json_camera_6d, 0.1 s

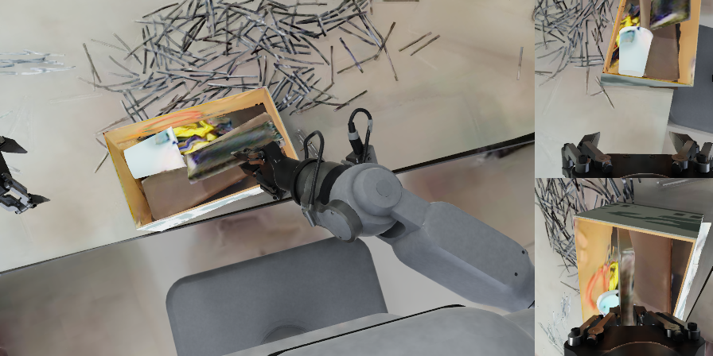R -50 -33 1077, -62 -21 76, 30 83 48, 15. L -357 -3 1003, 28 12 95, 48 84 -24, 87. Camera 1199, 0 -16 -99
{"right": {"position": [-0.050, -0.033, 1.077], "rotation": [0.725, -0.523, 0.448, 0.302, 0.826, 0.476], "gripper": 0.015}, "left": {"position": [-0.357, -0.003, 1.003], "rotation": [0.830, -0.528, -0.182, 0.482, 0.841, -0.244], "gripper": 0.087}}

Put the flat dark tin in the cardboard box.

{"right": {"position": [-0.049, -0.030, 1.089], "rotation": [0.724, -0.525, 0.447, 0.305, 0.825, 0.475], "gripper": 0.000}, "left": {"position": [-0.357, -0.003, 1.004], "rotation": [0.830, -0.528, -0.182, 0.481, 0.841, -0.245], "gripper": 0.088}}
